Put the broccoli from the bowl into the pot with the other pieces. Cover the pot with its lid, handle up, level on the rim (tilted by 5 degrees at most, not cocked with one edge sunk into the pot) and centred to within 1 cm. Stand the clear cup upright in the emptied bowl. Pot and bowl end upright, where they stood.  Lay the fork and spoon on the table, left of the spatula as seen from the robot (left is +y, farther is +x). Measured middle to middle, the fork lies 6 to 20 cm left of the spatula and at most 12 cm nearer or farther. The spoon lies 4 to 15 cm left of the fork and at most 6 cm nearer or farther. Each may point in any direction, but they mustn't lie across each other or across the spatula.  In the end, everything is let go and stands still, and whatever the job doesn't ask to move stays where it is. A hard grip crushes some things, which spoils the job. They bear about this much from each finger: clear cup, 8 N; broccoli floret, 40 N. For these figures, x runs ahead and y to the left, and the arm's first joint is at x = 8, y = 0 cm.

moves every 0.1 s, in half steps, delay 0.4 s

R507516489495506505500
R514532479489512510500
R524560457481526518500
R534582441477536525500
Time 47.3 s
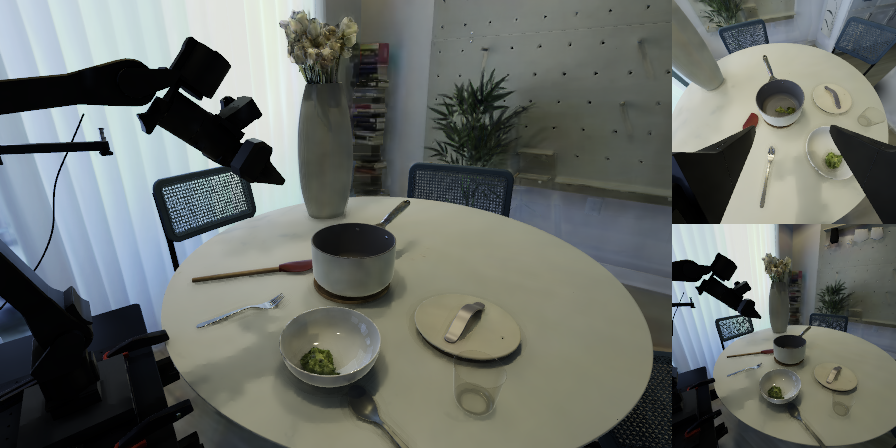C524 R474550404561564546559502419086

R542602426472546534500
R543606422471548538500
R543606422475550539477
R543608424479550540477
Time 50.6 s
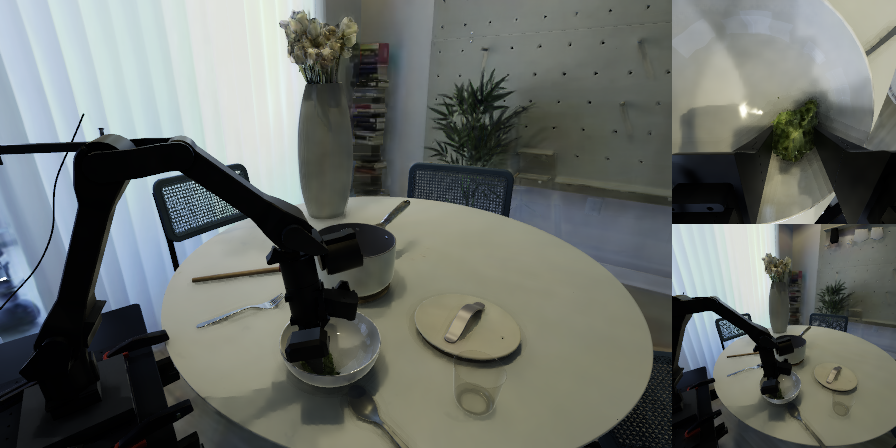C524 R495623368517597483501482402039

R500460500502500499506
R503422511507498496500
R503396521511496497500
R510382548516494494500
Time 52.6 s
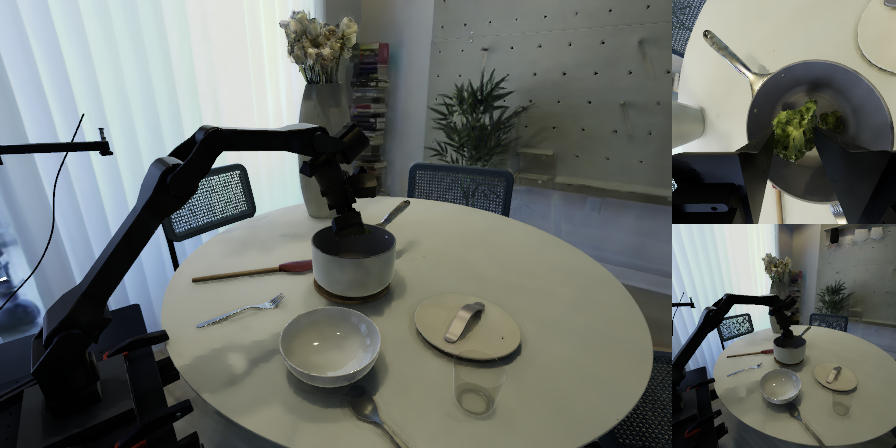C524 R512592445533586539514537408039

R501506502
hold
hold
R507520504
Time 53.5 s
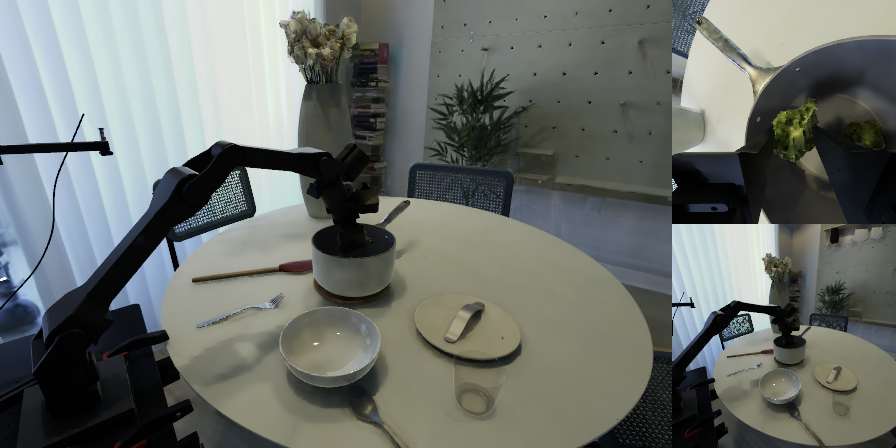C524 R515604452534584543515540410039

R500516500
R500506500
hold
hold
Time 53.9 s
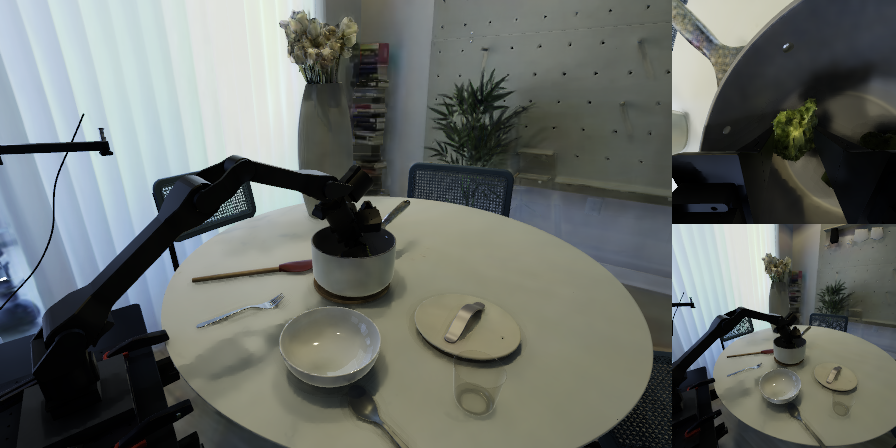C524 R516616454534584543515540410039

hold
hold
R499498502500498500514
R500498500500500500514
R502498501502500501509
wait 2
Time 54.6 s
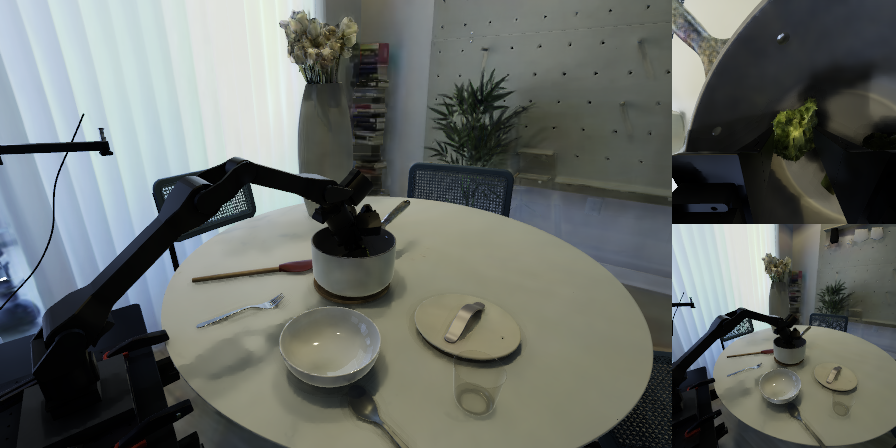C524 R516617454534584543515540410041

hold
hold
hold
hold
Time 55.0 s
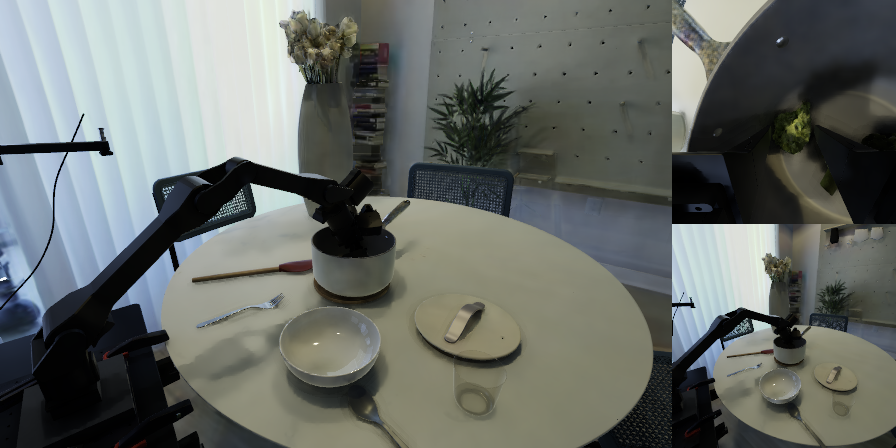C524 R517617453534584543514541410050

hold
R498482499499498498500
R498464499499498496500
R501426496501496488500
R504400493501496480500
R509378480499492473500
R512372470496490468500
R524378446490488460500
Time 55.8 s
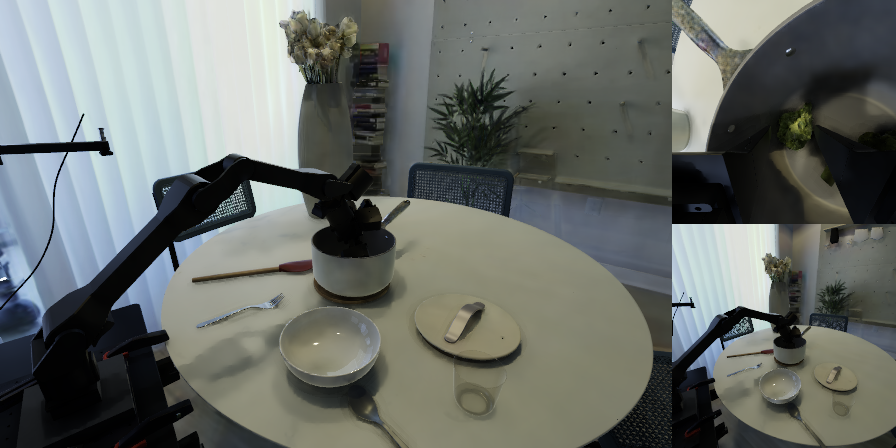C524 R516612454535583544516540410050

R532392432485486455500
R546436405476484450500
R554466388471484447500
R560508383470482451496
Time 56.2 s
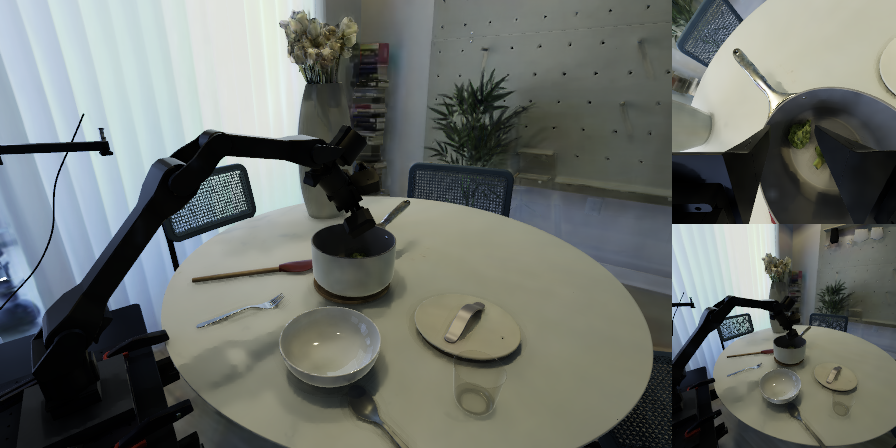C524 R519588450547575546530535411050

R559532385470482455500
R560548390471482459500
R559556394470480463500
R564564405473478470500
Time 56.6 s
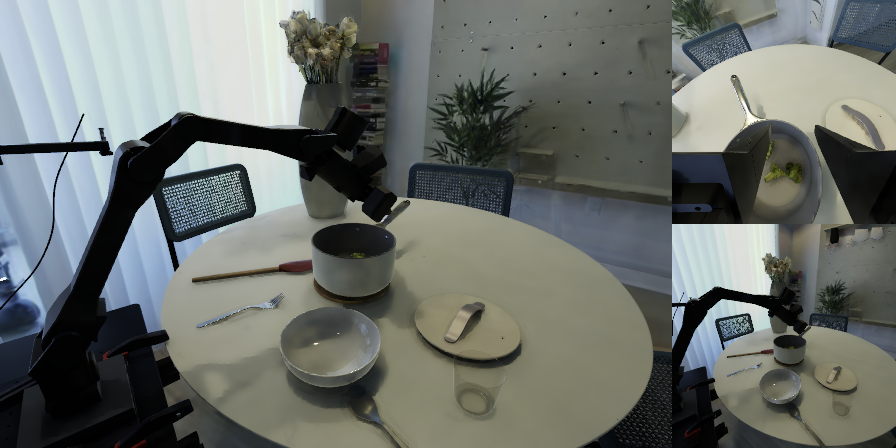C524 R529577431566562542548508413050

R569570413476478475500
R574578431479478486500
R578584446480480497500
R567572474486486507500
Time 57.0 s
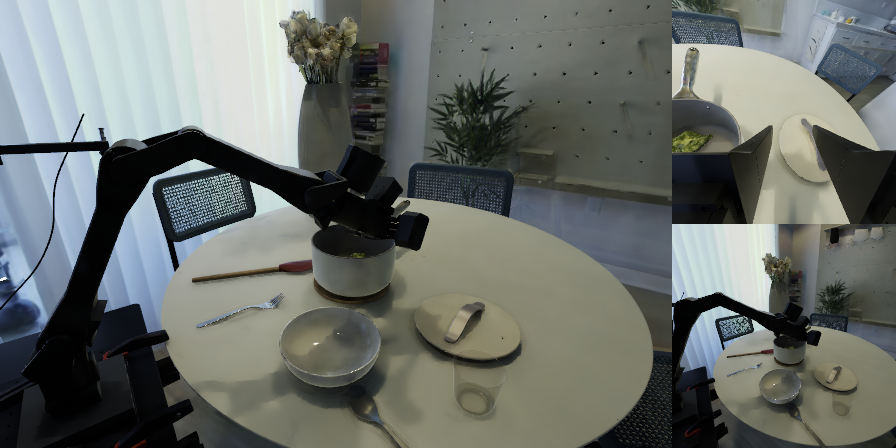C524 R541586409576550541558477422046

R554560491491492512500
R534546503495498513500
R523530506496498509500
R512514503
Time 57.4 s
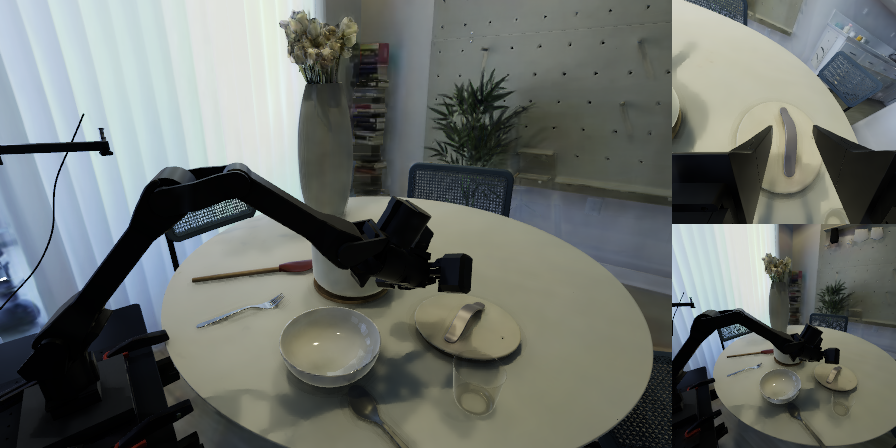C524 R556602396573551545566463435046

R503506503
hold
hold
hold
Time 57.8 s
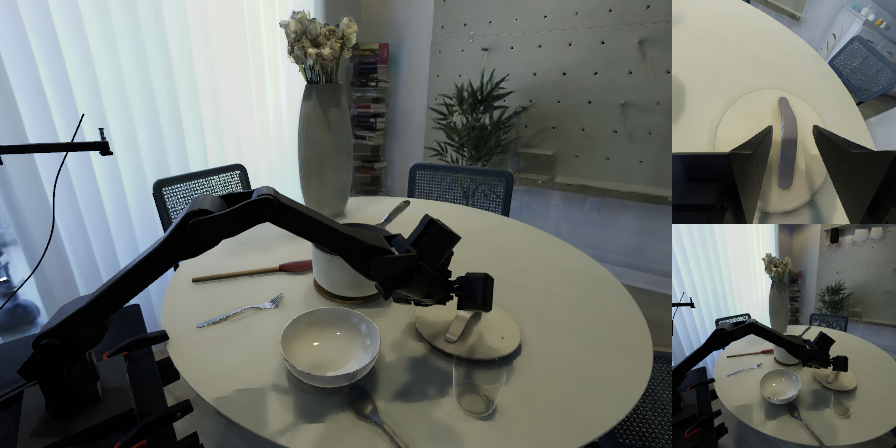C524 R562610396568558545570466438046

R511512505
R522522510
R527532513
R529534514
R524526510500498500500
R517518507
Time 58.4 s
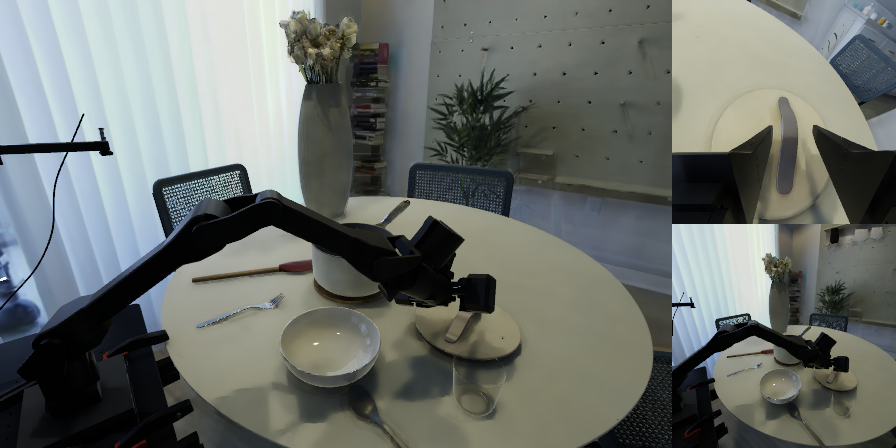C524 R564612397568558545571465438046

R508510502500500500460
R502504499500500500460
R499502498500500500469
R501500498500500500479
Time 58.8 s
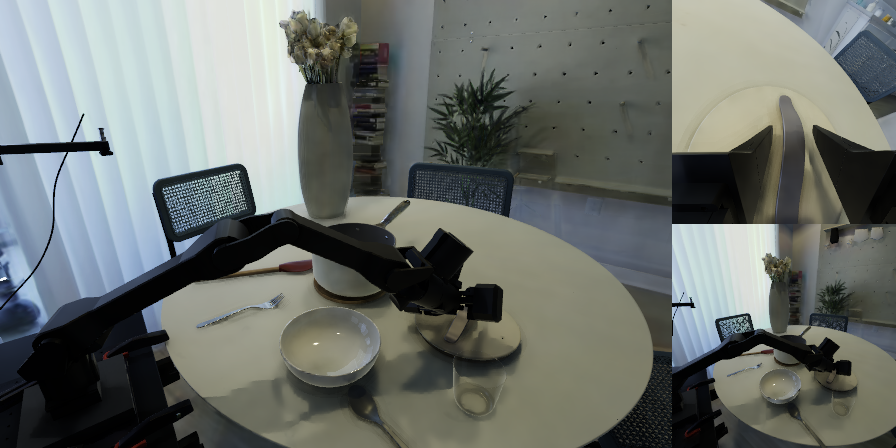C524 R569618400567558546571466439046

R500500500500500500479
R500500500500500500479
R492480500
R486460498
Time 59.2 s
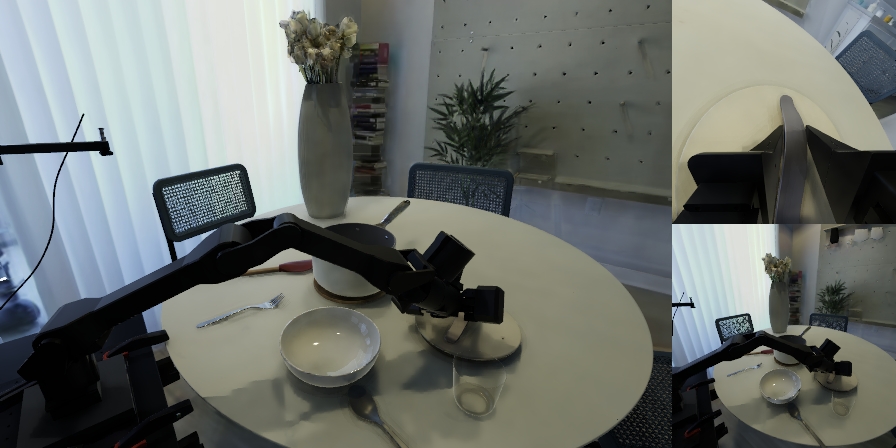C524 R569619400567558546571465439022

R471428499
R463398499
R450386508
R442388518500500500490
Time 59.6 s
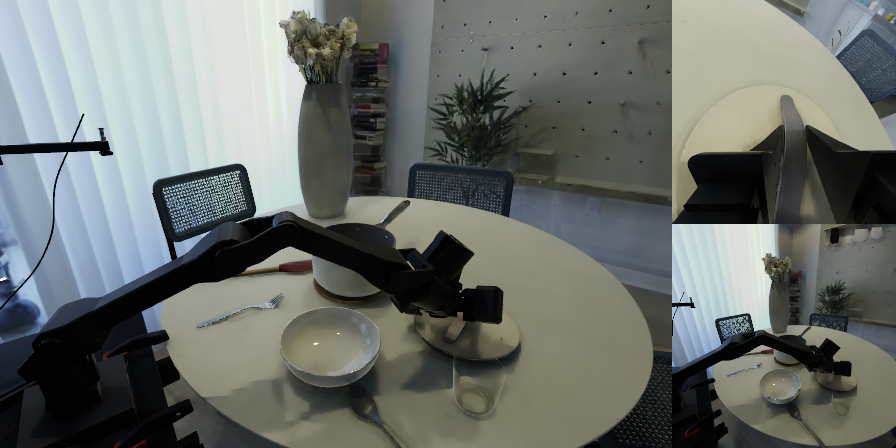C524 R567618399566560546572467439022

R434396530499500502490
R430402537498500501490
R425414550498500501490
R422426560499500502490
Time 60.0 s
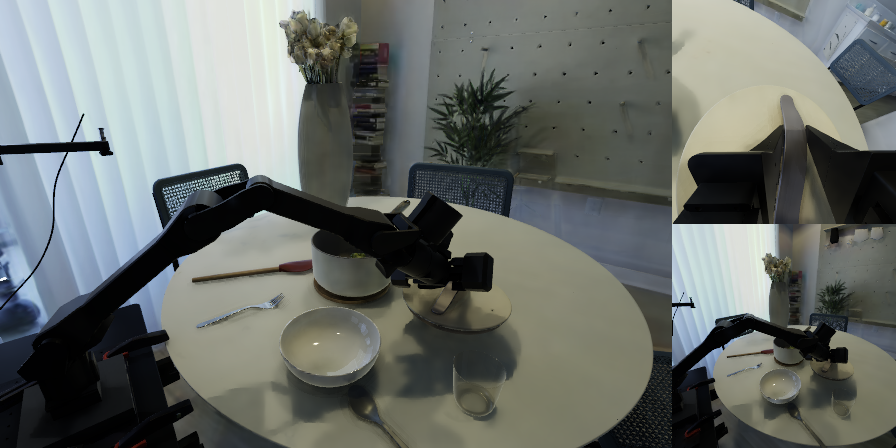C524 R559597400566560545572466439022

R419444574499500504490
R421454581
R420464584498502501490
R419472586497502503490
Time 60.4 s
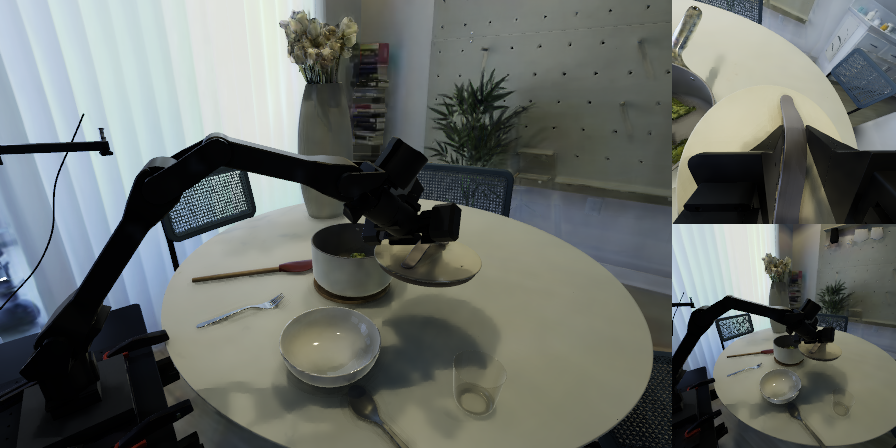C524 R546582408565562544573467440022

R421488589
R421500589499500504490
R439524569
R456540550
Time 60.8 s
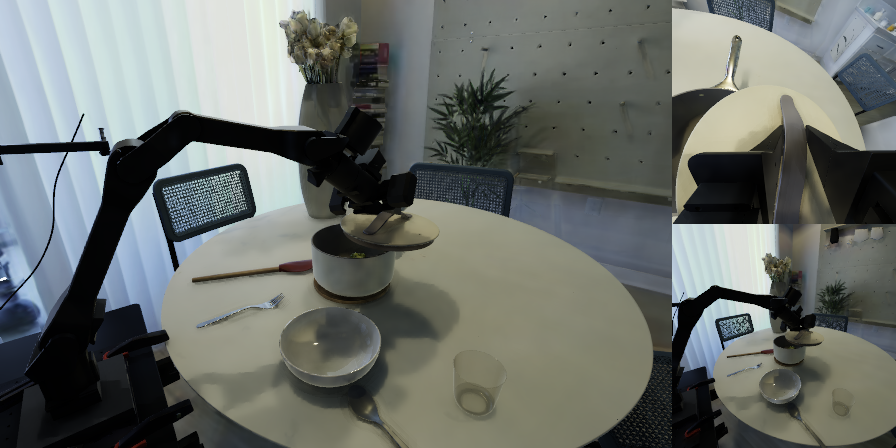C524 R530575425563564543574468441022

R481542524
R496530509
R502510501
hold
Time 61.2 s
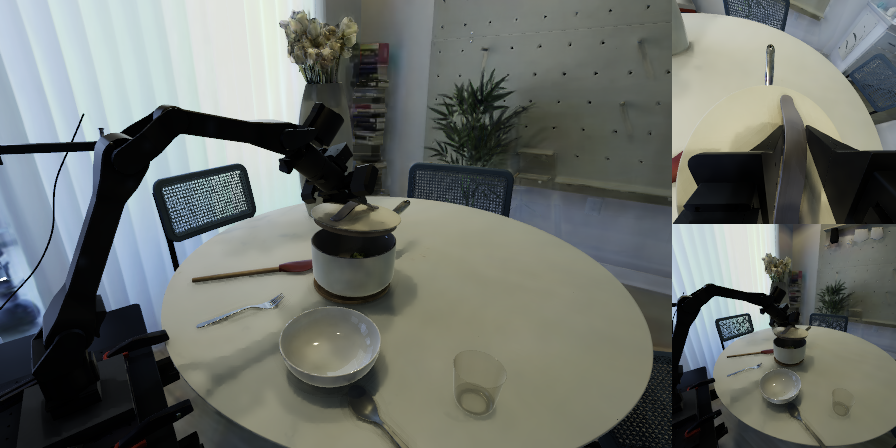C524 R515578441561567542575469442022

R501492502
R502490501
R500492500
R502496501
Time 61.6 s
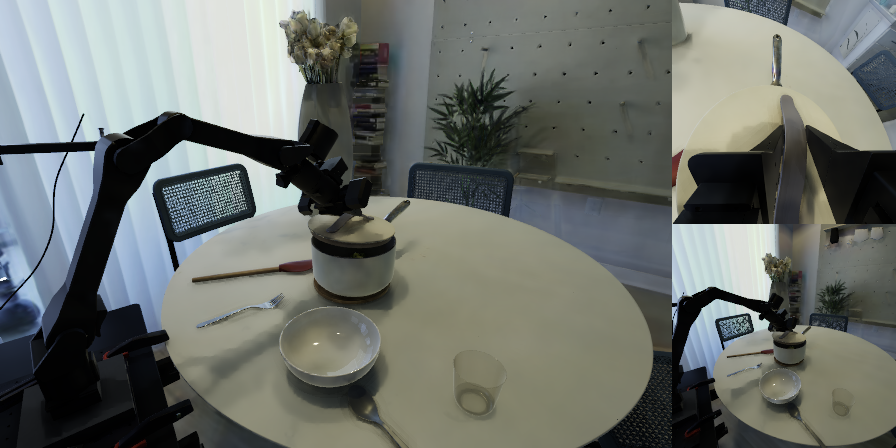C524 R513584443561567542574468441022

hold
hold
hold
hold
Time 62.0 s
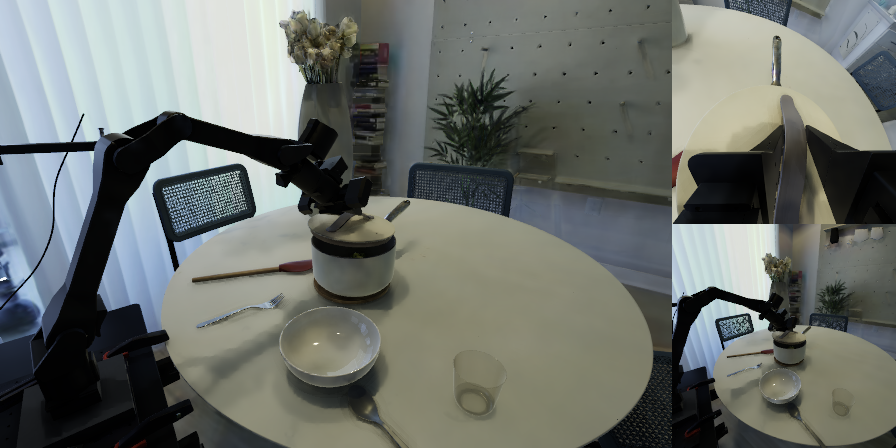C524 R513583443562566542574468441022

R498506501
R497512505
R499520504
R499524502
R505526503
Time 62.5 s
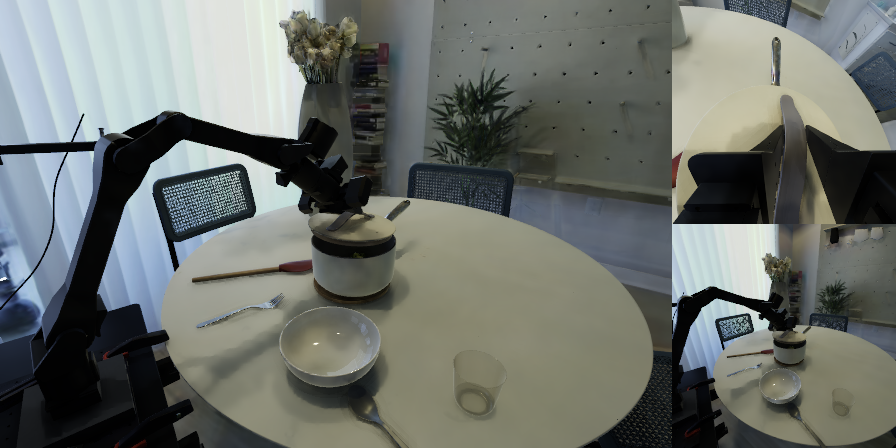C524 R513583443562566542574468441022

R510522509
R509516506503500497490
R504516501508500492490
R496518499509500488490
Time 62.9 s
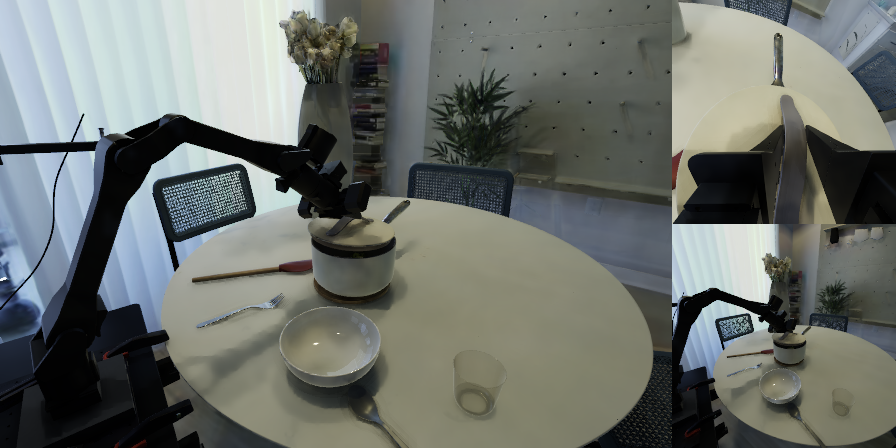C524 R513587443562566542574468441022

R495518497507500487490
R497510497504500493490
R498504499
R498504501
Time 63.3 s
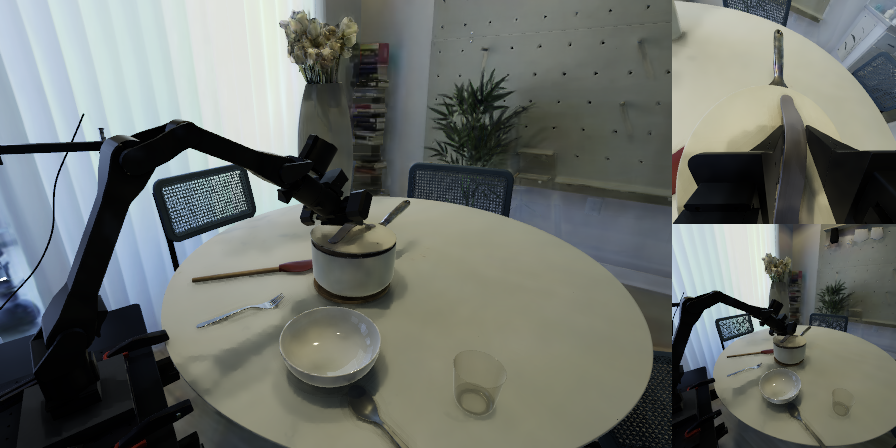C524 R514591444565562544573467440022

hold
hold
R500502500500500500527
R500502500500500500527
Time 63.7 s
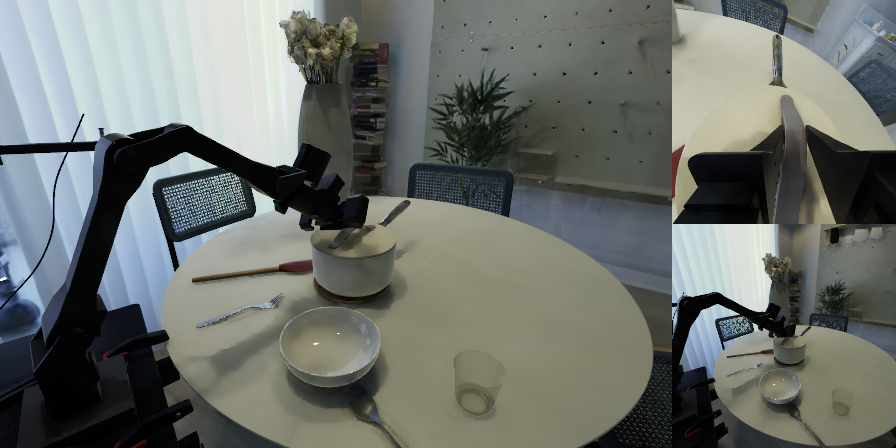C524 R514592444567558546571466439022

R500502500500500500526
R498502499500500500505
hold
hold
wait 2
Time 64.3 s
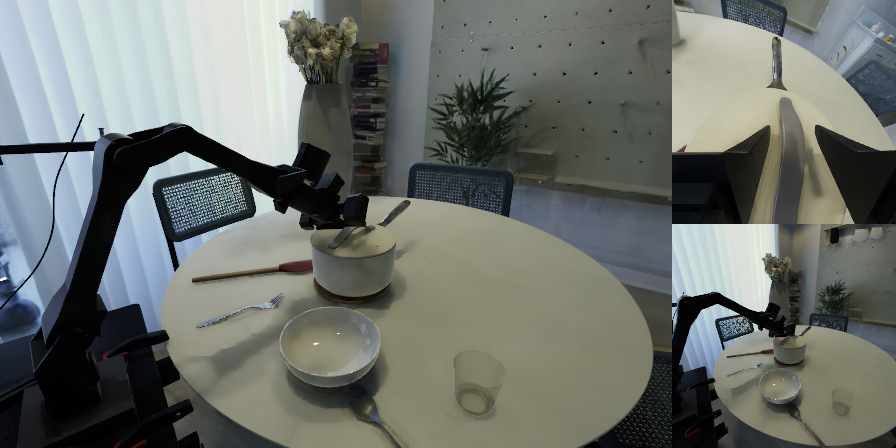C524 R514591444568558546571466439047

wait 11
R496482499499504502500
R494464500501506504500
R501454471502518509500
R511456443503526513500
R529474404504534518500
R540492380503538519500
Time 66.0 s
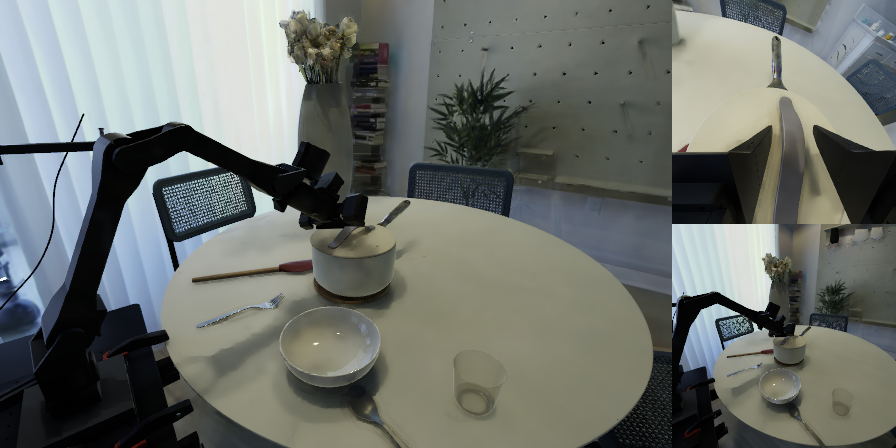C524 R513588444568558544570466437047

R549514368503538519500
R548518374506536518500
R550524374506534516540
R551528377507532514540
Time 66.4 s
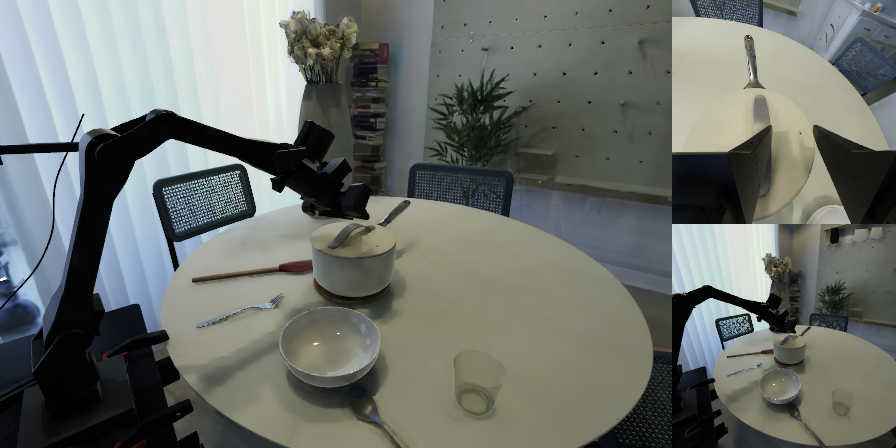C524 R517582431569564533560473425047

R553532377509530515526
R551536377509530515505
R551534377509530513500
R550536379509530513500
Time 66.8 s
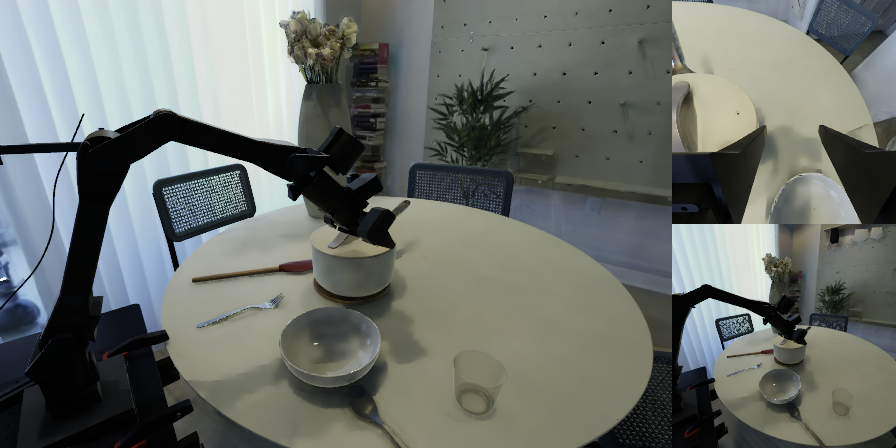C524 R527586405568571517541482411071

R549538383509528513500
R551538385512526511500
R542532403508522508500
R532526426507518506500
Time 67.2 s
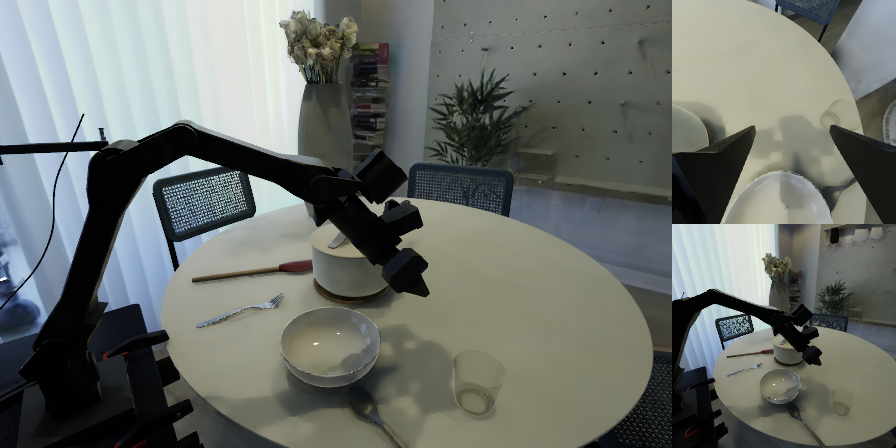C524 R537593380564577507523491403086

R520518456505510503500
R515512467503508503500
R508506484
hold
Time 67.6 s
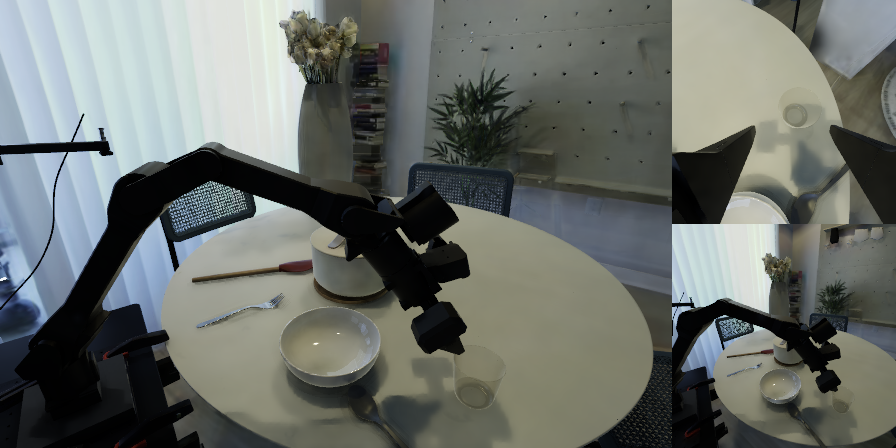C524 R546600359559581502506498400086

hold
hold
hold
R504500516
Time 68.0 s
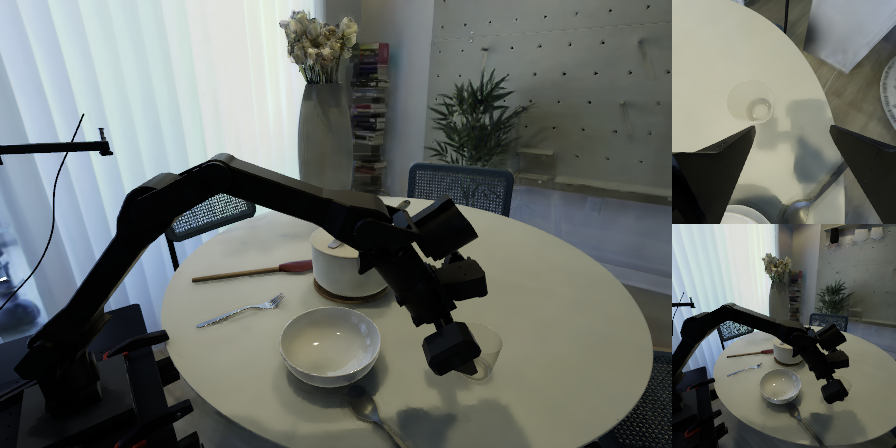C524 R549602353558582501501500400086

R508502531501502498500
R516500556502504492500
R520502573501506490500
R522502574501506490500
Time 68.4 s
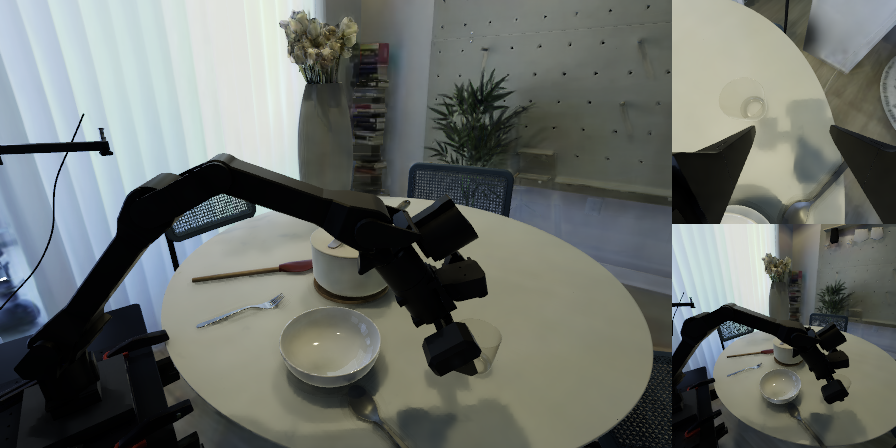C524 R549602354557582501502500400086

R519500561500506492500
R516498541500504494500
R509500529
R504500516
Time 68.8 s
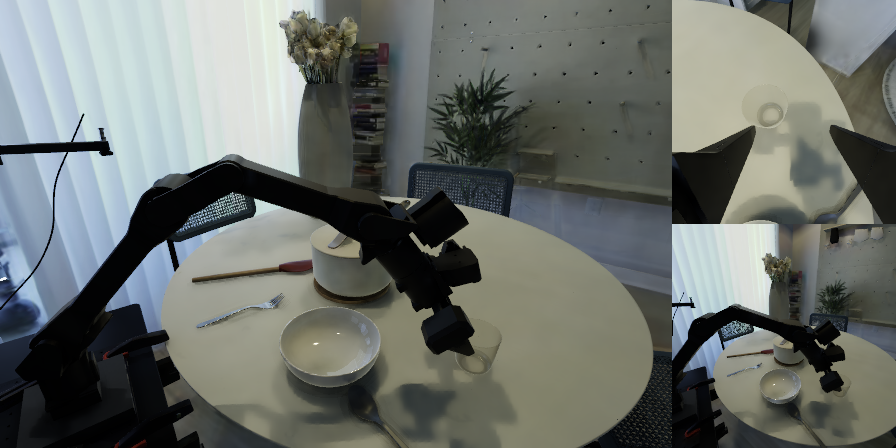C524 R552603368562579499499500400086

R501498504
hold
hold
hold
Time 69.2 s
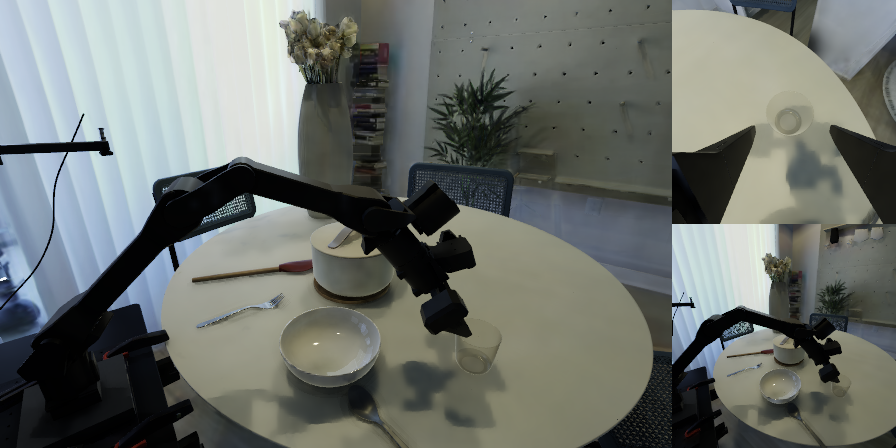C524 R554603374564577498497500400086

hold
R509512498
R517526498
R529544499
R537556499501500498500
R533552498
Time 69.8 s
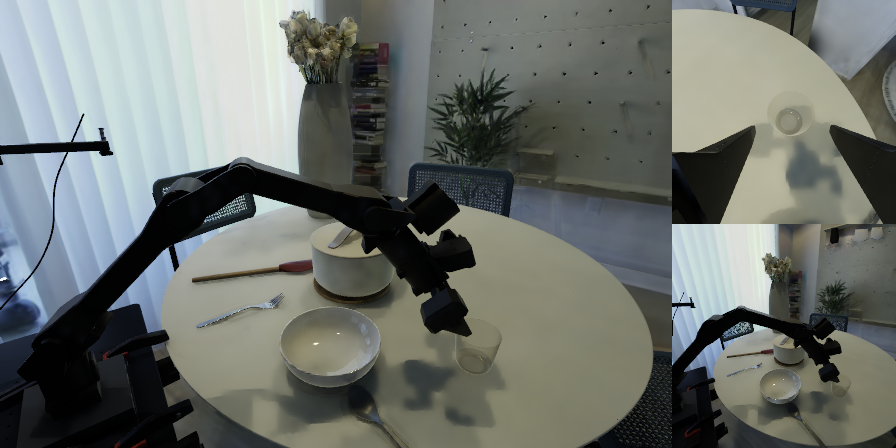C524 R555603374564577498497500400086

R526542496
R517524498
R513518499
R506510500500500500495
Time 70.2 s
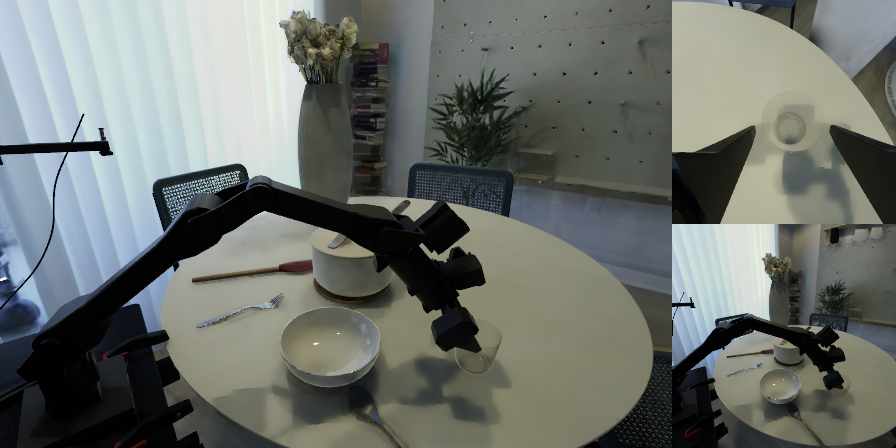C524 R561614374564577497496500400086

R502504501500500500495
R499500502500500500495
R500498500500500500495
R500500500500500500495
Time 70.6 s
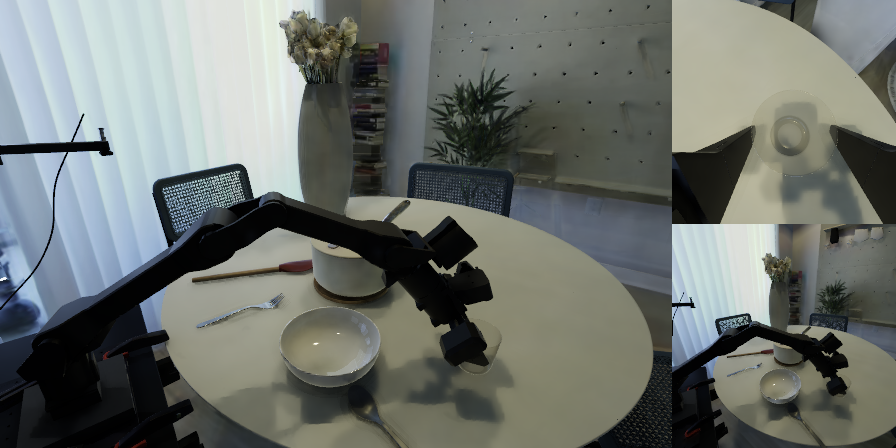C524 R563618373564577497496500400084

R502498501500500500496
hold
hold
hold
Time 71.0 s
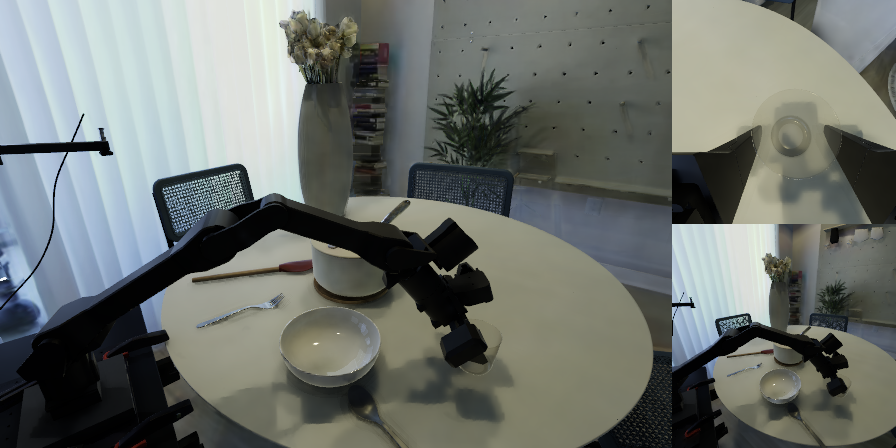C524 R563618373564577497496500400072

hold
R492482500500500500495
R484464500500500500509
R454442500
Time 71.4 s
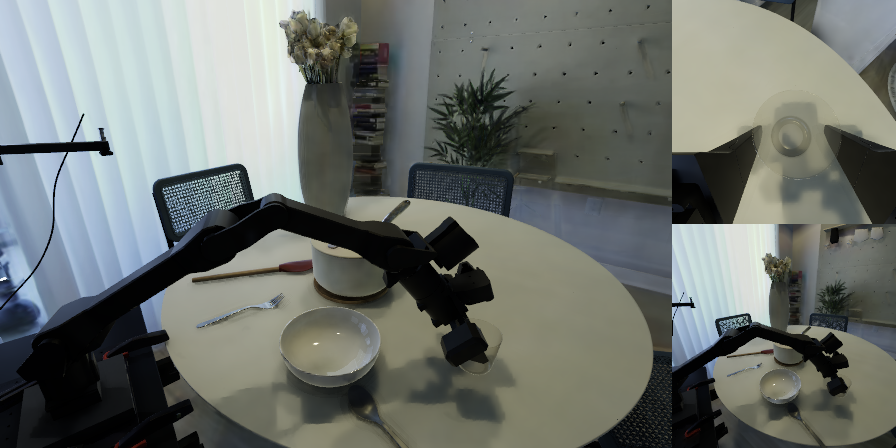C524 R563618373564577497496500400071

R427428502
R402440503
R389452504
R381468506502498501500
R379476505
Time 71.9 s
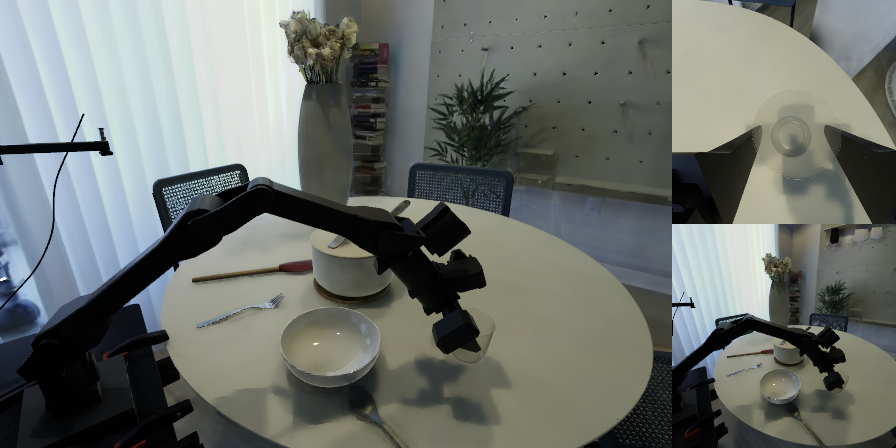C524 R555608373564577498497500400071

R377488505
R374496506
R378516507499498502500
R385536505
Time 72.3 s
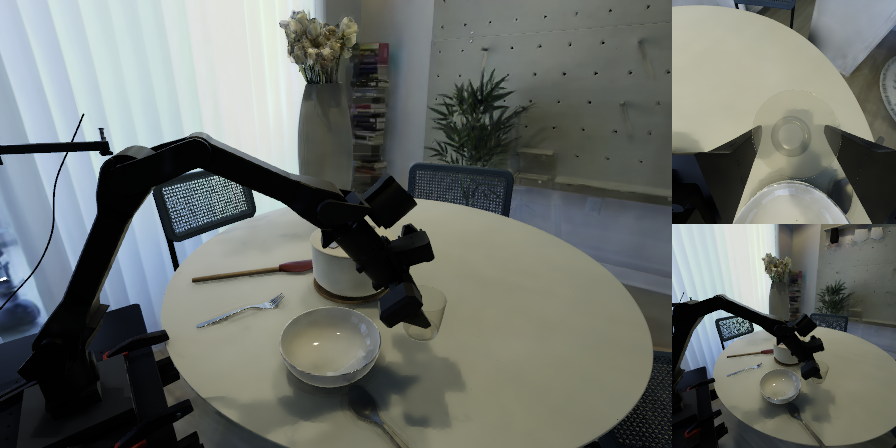C524 R532599374564577499497500400071

R414560504
R441572503
R470560503
R487544501
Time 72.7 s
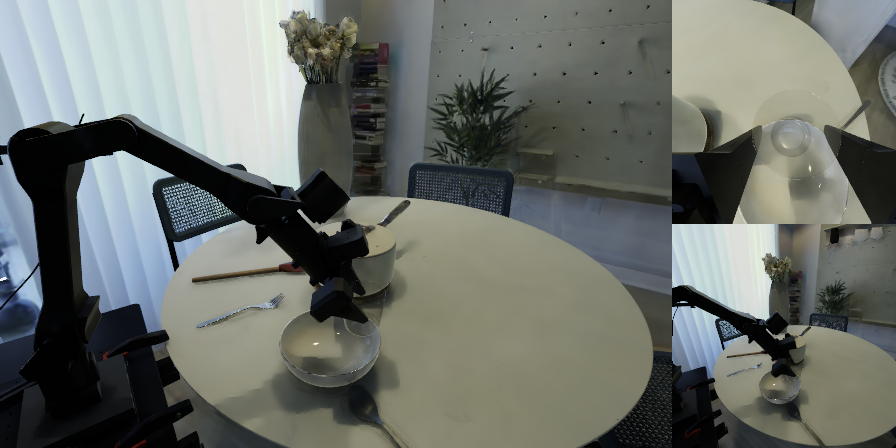C524 R511600375564577499498500400071

R498528499
R500520500
R500510500
hold
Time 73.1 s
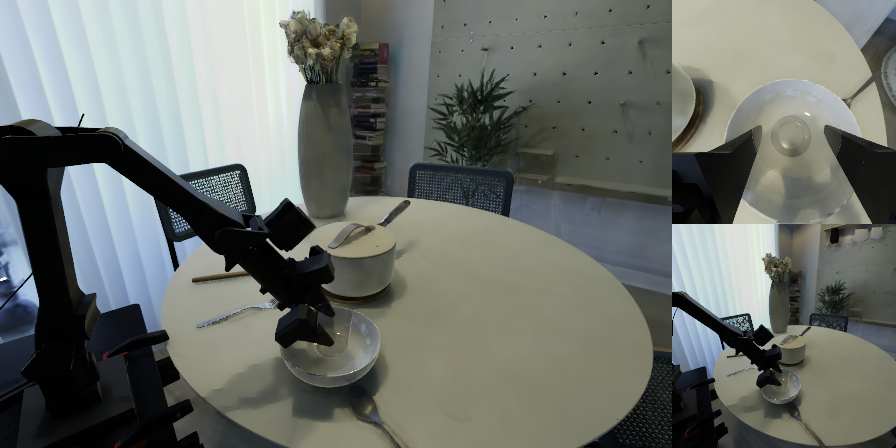C524 R500612376564577499499500400071

hold
hold
R500502500498500499516
R500502500500500500516
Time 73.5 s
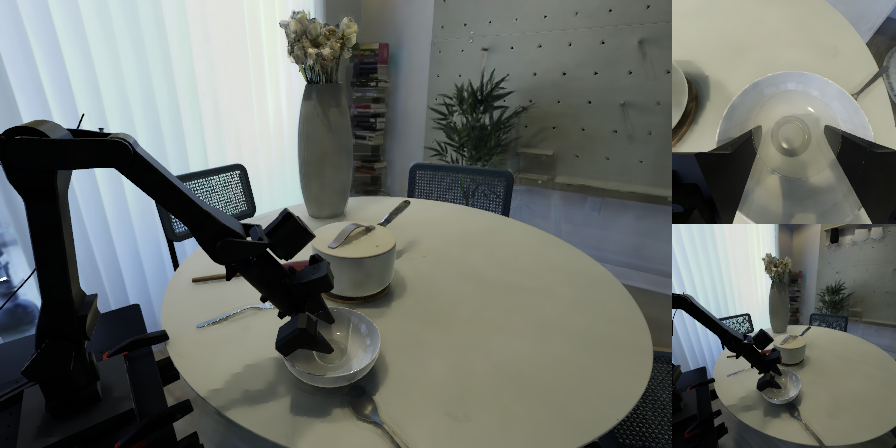C524 R500615376564577499499500400071

R500502500500500500509
hold
hold
hold
hold
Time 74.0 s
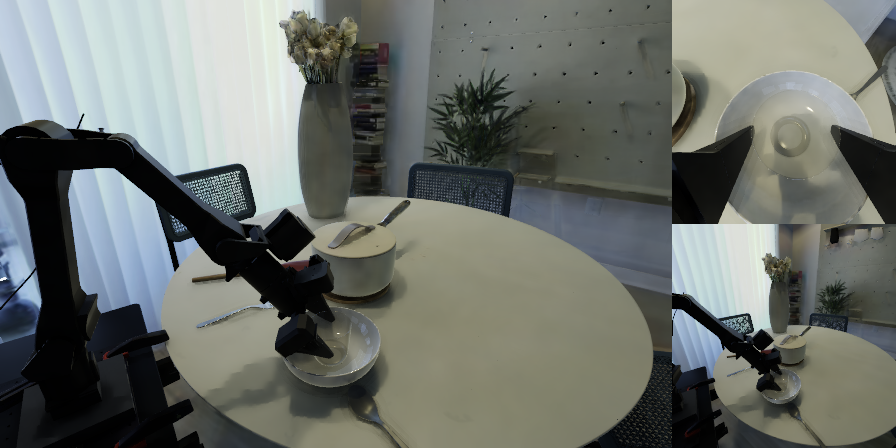C524 R500615375564577499498500400087

R492486500502502494500
R482472499505504489500
R469438494512512476500
R457416491517518467500
R461408477524528463500
